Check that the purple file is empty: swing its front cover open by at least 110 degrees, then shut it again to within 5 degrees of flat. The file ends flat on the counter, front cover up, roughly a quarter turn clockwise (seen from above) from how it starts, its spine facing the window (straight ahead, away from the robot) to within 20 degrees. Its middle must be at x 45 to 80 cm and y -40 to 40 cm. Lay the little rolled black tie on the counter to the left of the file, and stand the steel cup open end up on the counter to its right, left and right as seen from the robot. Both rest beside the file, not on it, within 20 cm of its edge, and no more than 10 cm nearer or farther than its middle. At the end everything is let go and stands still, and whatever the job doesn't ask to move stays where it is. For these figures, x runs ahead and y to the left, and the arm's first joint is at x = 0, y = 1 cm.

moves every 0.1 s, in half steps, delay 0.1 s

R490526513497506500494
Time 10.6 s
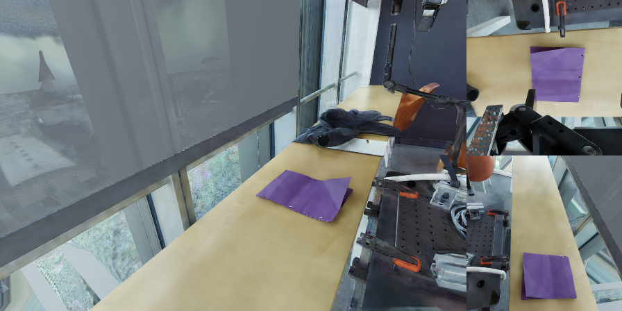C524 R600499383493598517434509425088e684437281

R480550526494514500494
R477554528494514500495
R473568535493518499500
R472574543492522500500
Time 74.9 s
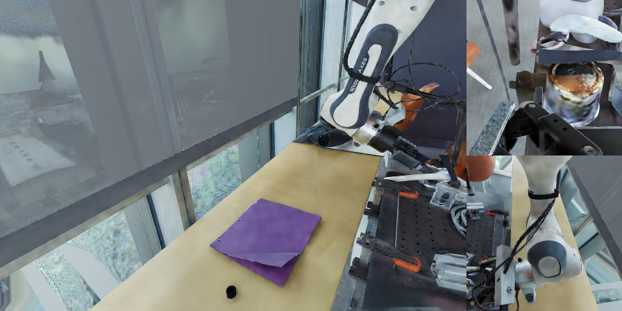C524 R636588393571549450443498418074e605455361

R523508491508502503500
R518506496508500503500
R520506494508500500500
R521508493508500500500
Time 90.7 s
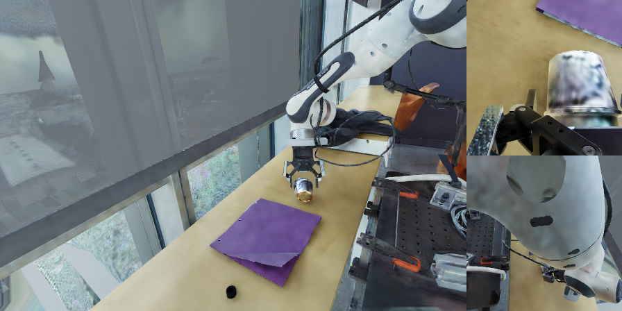C524 R554621426490584447402501521088e619491387

R499502501501500501460
R499502501501500501460
R499502501501500501460
R499502501501500501460
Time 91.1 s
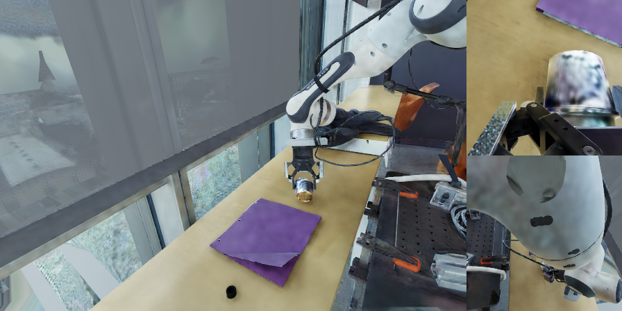C524 R554621426490584447402501521072e619491387

R499502501501500501460
R499502501501500501460
hold
hold
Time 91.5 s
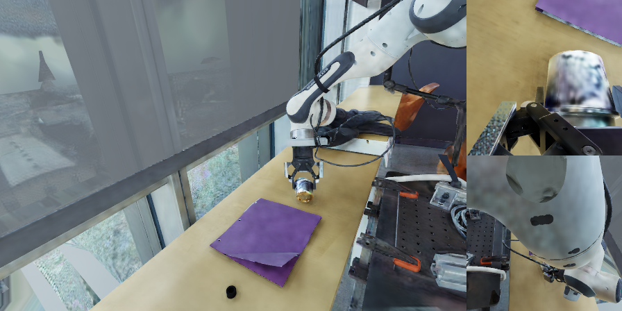C524 R554621426490585448402501521072e619490387

hold
hold
R501494501508500500490
R500484503516500499490
R503480500528500494490
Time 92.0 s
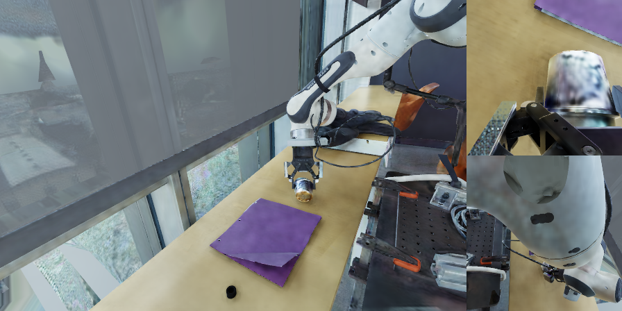C524 R553621427489586450402500521072e620489387

R507476496535500490490
R513472493544498484490
R516468493549498479490
R516464490554498477490
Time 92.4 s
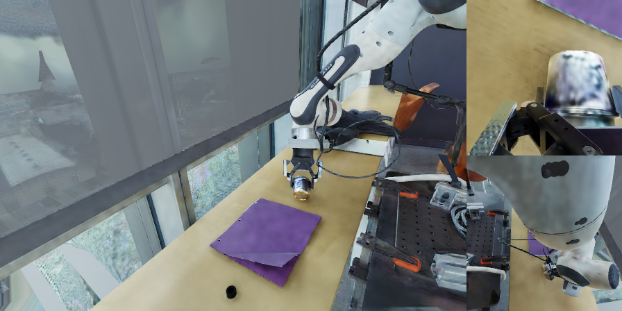C524 R552620429488593466403496522072e618480384

R513462490554500477490
R511462489555500479490
R510462490554500480490
R507462493554500483490
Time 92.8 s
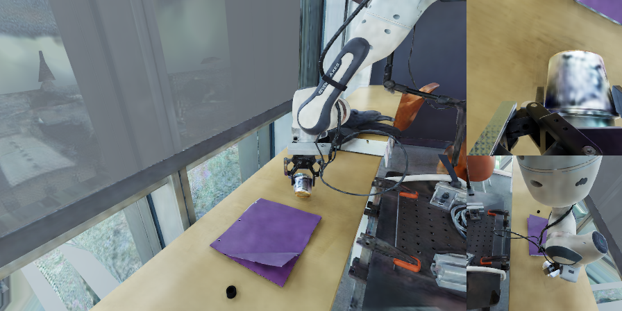C524 R553617429496600493402498521072e611469374

R504464493554500483490
R500470492554500486490
R494478492554500486490
R490490490554500486490
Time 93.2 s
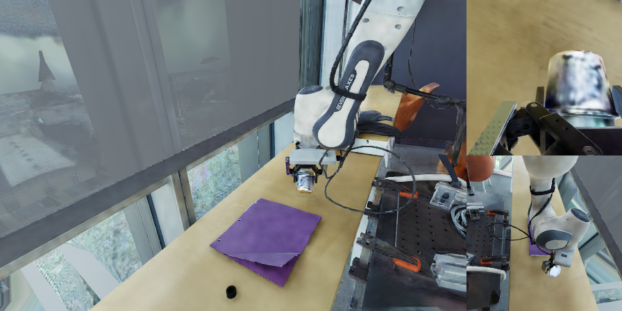C524 R555614429504598520402499522072e598463360

R486502492554498486490
R482516499555496487490
R480526503557496486490
R479530510557494486490
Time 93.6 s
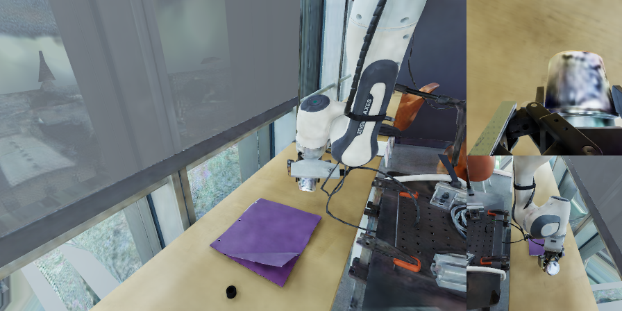C524 R557612427510589544403499524072e582467339

R476532513557494486490
R473530516552492487490
R470526516549492487490
R470528516538492490490
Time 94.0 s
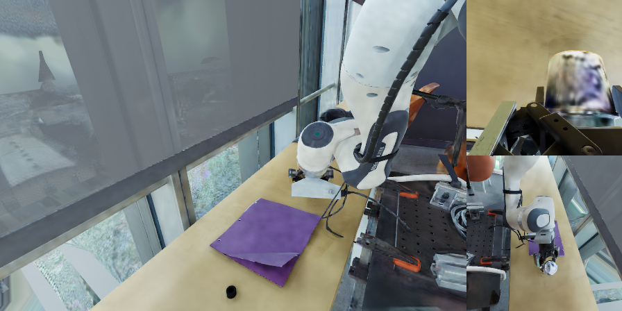C524 R558614427516575564403500525072e570484316

R468530516530492493490
R469532514523494494490
R472526514514494494490
R470520510510494496490
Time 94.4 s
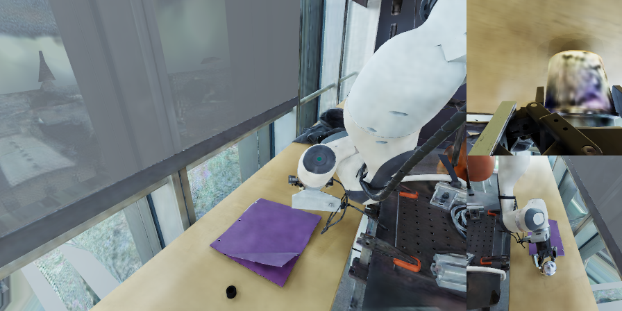C524 R558616428517566573403499524072e568497305

R472514506507494496490
R470512502506496497490
R472514497504496496490
R473516496504496496490
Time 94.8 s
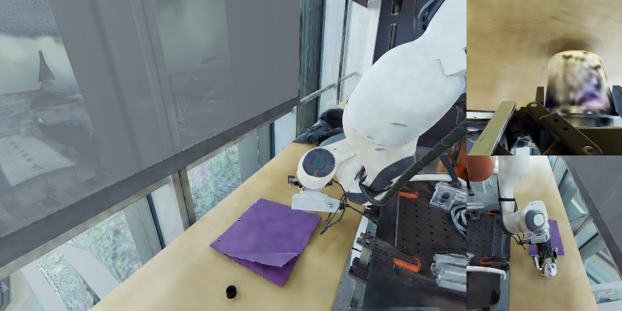C524 R557617430517565574403499523072e567500304

R479516496504496496490
R487512496
R496510499
R501504499
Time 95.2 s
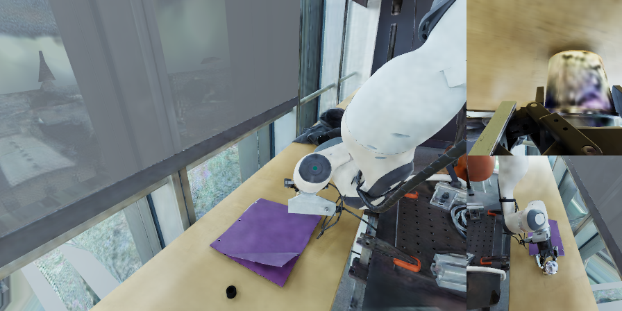C524 R554618429516563576402499521072e567503303

hold
hold
hold
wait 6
R503500500497502500516
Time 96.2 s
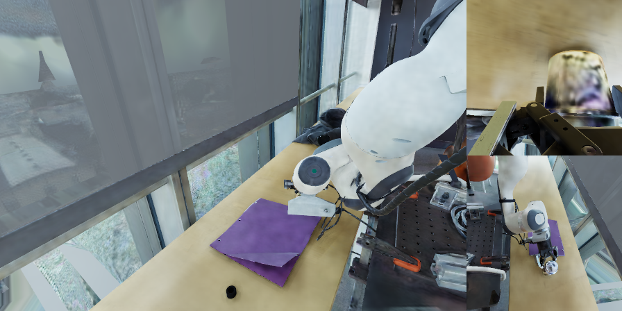C524 R554619429516562576402500521072e567504302

R501500499499500501516
R500500497499500501516
R496500496499500501511
R496500496
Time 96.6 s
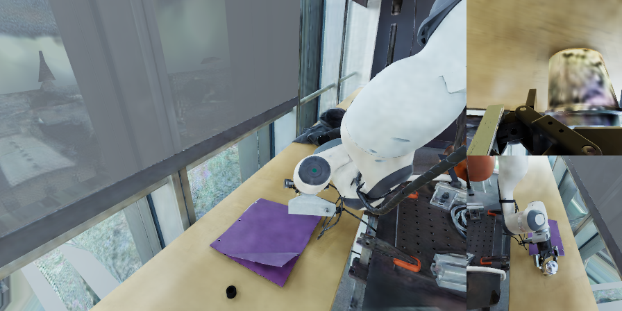C524 R554619430517562576402500522087e567504303

R496500496
R499500496
hold
hold
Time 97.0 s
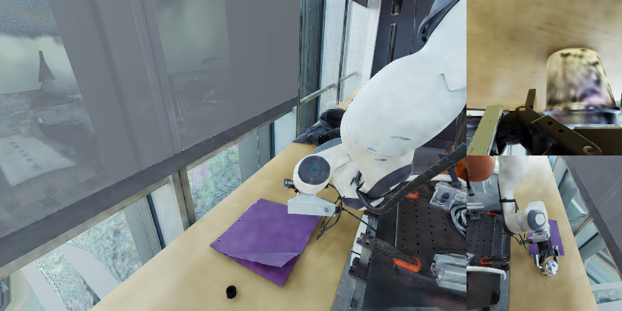C524 R554618429517563576402500522088e567503303

hold
hold
R497474483
R491444466
R489404455497500500500
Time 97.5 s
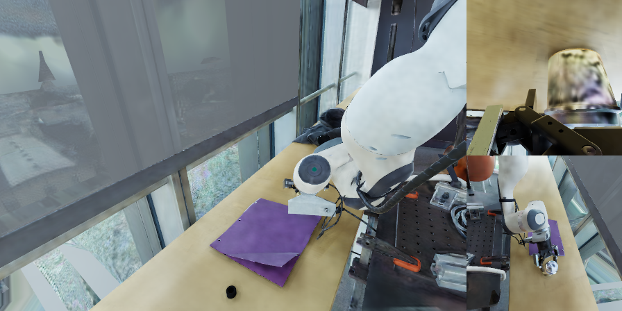C524 R554618429517563576402499522088e568501302

R489372449493498499500
R497348452480498500500
R504338456467500502500
R513334462456502504500
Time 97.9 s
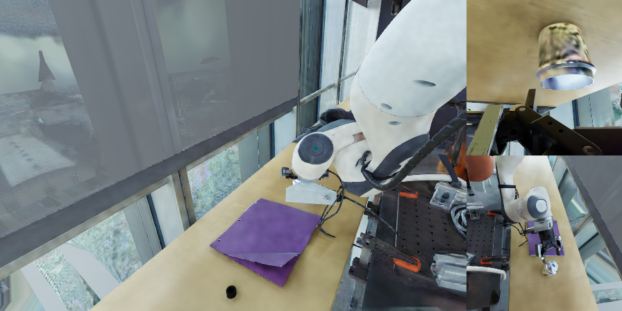C524 R550603423514566574402498521088e571485300

R513332465449502506500
R507332467445500510500
R494326466443498514500
R484322465442498519500
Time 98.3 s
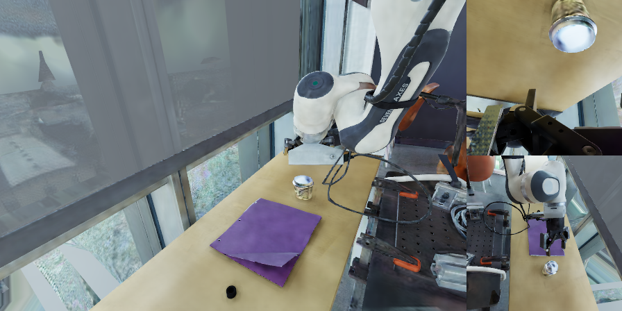C524 R554581422516579560403503523088e585455310

R477366463455496517500
R480366463455496517500
R490416470469498509500
R493456476479498504500
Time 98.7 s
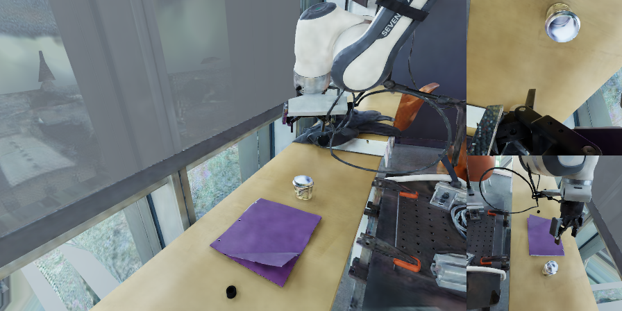C524 R552559420508591542402499522088e609434322

R494490480489500500500
R496512484493500496500
R499520487494502494500
R500520492494502494500
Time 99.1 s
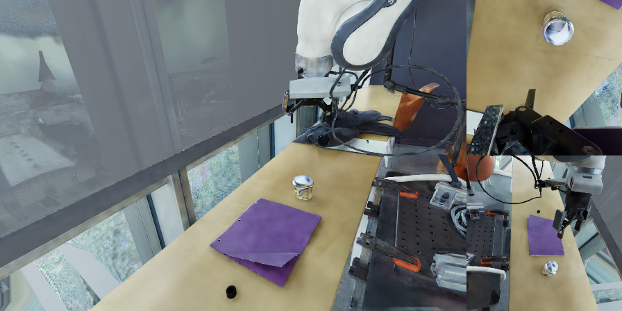C524 R551554418506593537402498521088e617430325

R501516499
R500510506
R499502507
R496498507
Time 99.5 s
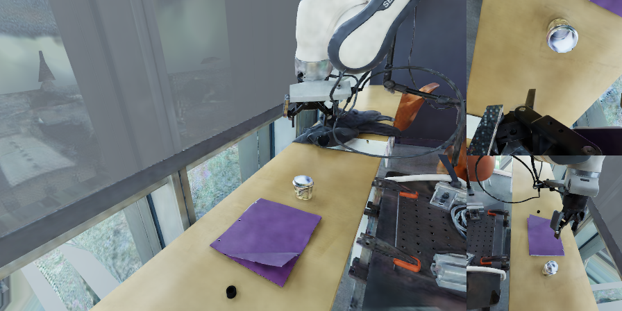C524 R552557416507594534402500521088e615431324

R496496507
R497496503
hold
hold
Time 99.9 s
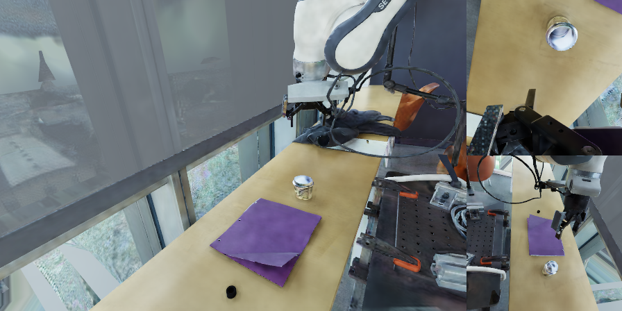C524 R551556417508593535402500522088e614431324

hold
hold
hold
hold
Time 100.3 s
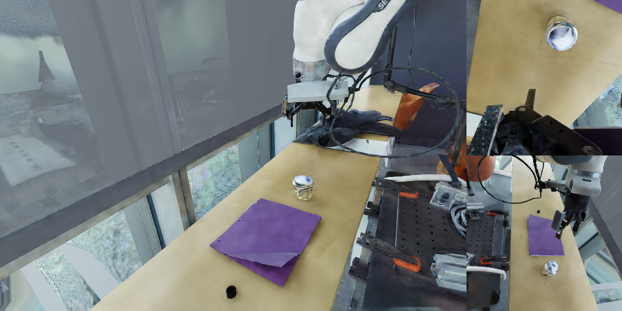C524 R551556417508593535402500522088e614431324

hold
hold
hold
hold
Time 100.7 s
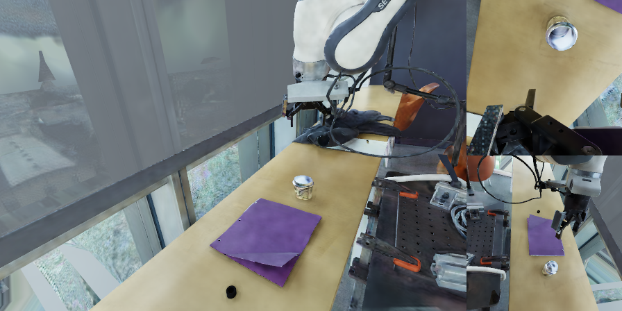C524 R551556417508593535402500522088e614431324

hold
hold
hold
hold
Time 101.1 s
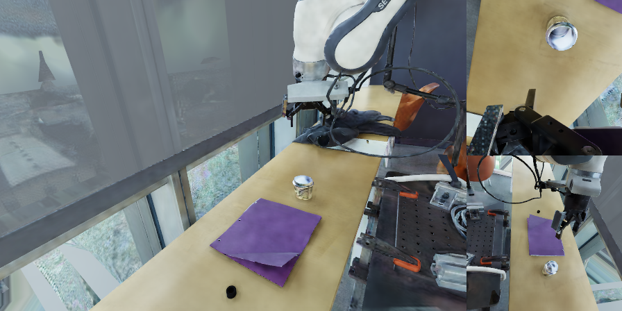C524 R551556417508593535402500522088e614431324

done
